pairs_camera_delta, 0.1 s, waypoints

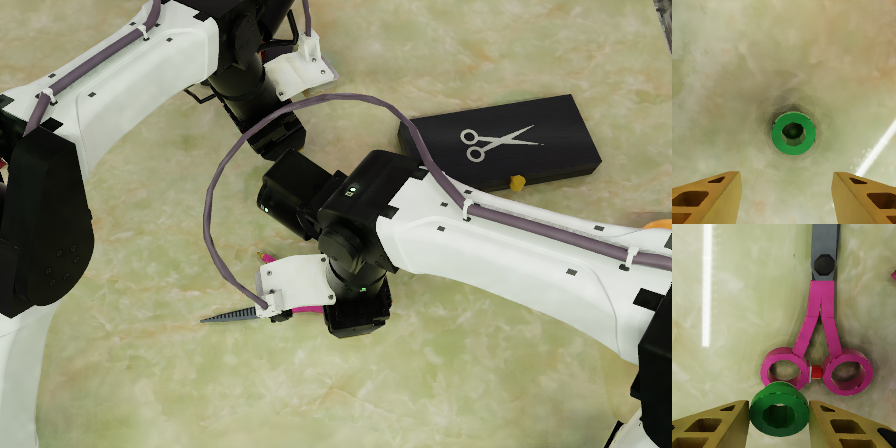R 12 90 668, -8 44 90, -19 -89 42, 30. L -77 -117 757, 20 29 93, 53 77 -36, 45. Camera 707, 4 -42 -91

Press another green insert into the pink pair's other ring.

R: position x=+8 y=+1 z=+3 rotation rx=+0.5 ry=+3.4 rz=+0.0 grip=-30 | L: position x=+1 y=+0 z=-1 rotation rx=-0.6 ry=-1.1 rz=+0.9 grip=-1
